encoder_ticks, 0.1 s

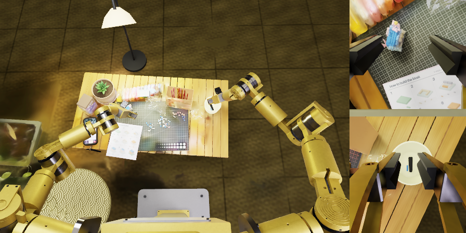R joints -33 65 37 -57 46 72 20, 612 -230 126, 32 12 -94, 34 -94 0, 25. L joints 41 74 -26 -68 -33 71 -32, 576 240 78, 36 -11 -93, -49 -87 -9, 66. Camera 71 -33 1379, 34 1 -94, -1 -100 -2
1670,2791,2468,1394,2574,2864,2270,25,2511,2893,1752,1276,1673,2854,1678,66

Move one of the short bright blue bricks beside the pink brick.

1670,2791,2468,1394,2574,2864,2270,26,2564,2938,1765,1256,1785,2865,1544,68
